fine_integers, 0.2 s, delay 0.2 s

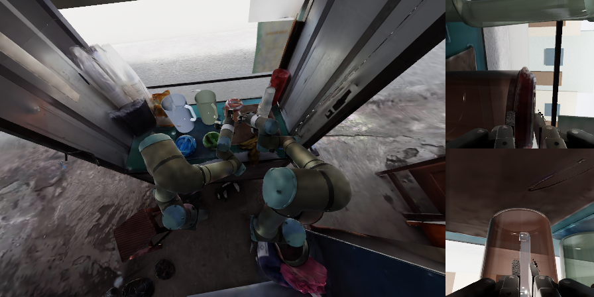R 679 -10 955, 67 55 -50, -64 77 0, 12. L 674 45 998, 98 -8 -18, 18 -2 98, 23. Camera 63 11 1654, 44 9 -89, 10 -99 -5
67905,-1019,95531,-7181,19978,4129,1165,67358,4526,99772,13844,12775,10670,2289

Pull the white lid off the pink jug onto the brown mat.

67882,-1002,95625,-7191,19978,4134,0,67768,4583,101548,13789,12770,10667,2369
